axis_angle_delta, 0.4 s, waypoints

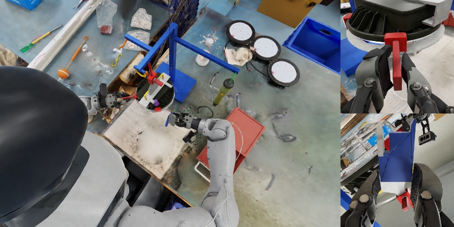R 395 -82 186, -21 94 -29, -82 -1 58, 39. L 352 175 151, 72 -69 6, -69 -72 1, 10. Camera 190 -218 992, 25 18 -95, 58 -81 0

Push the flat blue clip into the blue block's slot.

right position: 1.1 -0.3 0.3; rotation: 0.41 0.82 -0.40 3.9; gripper: 0.0
left position: 0.1 -0.2 0.1; rotation: -0.84 -0.55 0.02 0.2; gripper: 0.0
